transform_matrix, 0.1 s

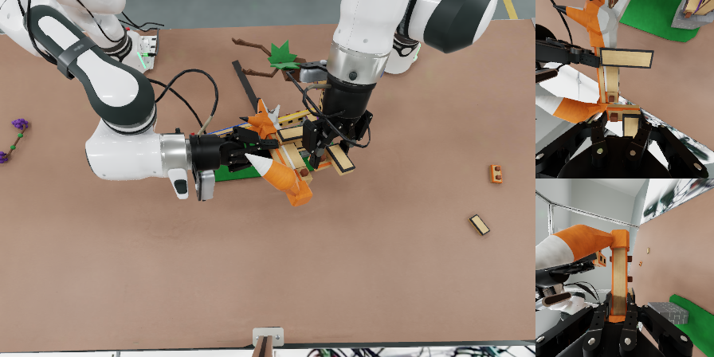R 567 31 414, -14 96 -25, 20 -21 -96, 31. L 618 143 468, 46 -12 -88, -36 88 -31, 63. Camera 867 30 1046, -34 -1 -94, 2 100 -2
right matrix: 0.969 0.203 -0.144 0.567 0.188 -0.214 0.959 0.031 0.163 -0.956 -0.245 0.414; gripper: 0.031
left matrix: -0.813 -0.362 0.455 0.618 -0.460 0.879 -0.123 0.143 -0.356 -0.309 -0.882 0.468; gripper: 0.063

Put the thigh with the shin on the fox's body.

right matrix: 0.969 0.201 -0.145 0.567 0.188 -0.213 0.959 0.031 0.162 -0.956 -0.244 0.414; gripper: 0.000
left matrix: -0.826 -0.341 0.450 0.620 -0.444 0.884 -0.145 0.130 -0.349 -0.319 -0.881 0.462; gripper: 0.023
